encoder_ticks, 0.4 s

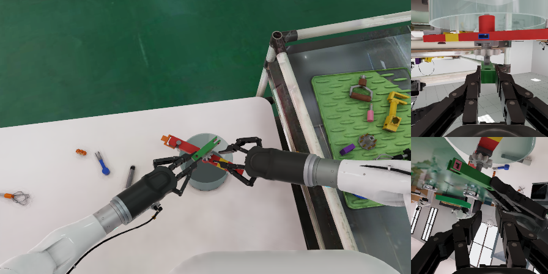R joints 79 -55 -63 40 -48 -62 156, 522 -37 247, 31 80 -51, -95 19 -26, 20. L joints -62 59 96 -42 142 -46 67, 541 27 185, 65 -71 -26, 74 67 1, 18. Camera 235 -3 1037, 40 1 -92, 2 -100 0
2952,1420,1335,2500,1499,1348,3827,20,1343,2714,3136,1572,3666,1522,2808,18

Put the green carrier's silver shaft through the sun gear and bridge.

2952,1420,1335,2500,1499,1348,3827,21,1352,2744,3143,1640,3672,1486,2789,0
